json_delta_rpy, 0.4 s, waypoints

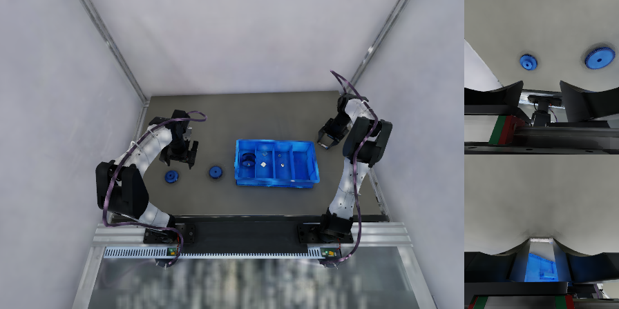R 414 -400 17, -2 2 -100, -70 -72 0, 50. L 268 273 114, 11 14 -98, -10 -98 -15, 83. Camera -103 19 855, 48 4 -87, 0 -100 -4

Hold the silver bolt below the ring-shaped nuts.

{"right": {"position": {"x": 1.9, "y": -2.6, "z": -0.1}, "rotation": {"roll": -1.0, "pitch": -0.5, "yaw": 0.0}, "grip": 0.85}, "left": {"position": {"x": -5.6, "y": 43.6, "z": -16.8}, "rotation": {"roll": -5.7, "pitch": 4.4, "yaw": -3.5}, "grip": 1.00}}
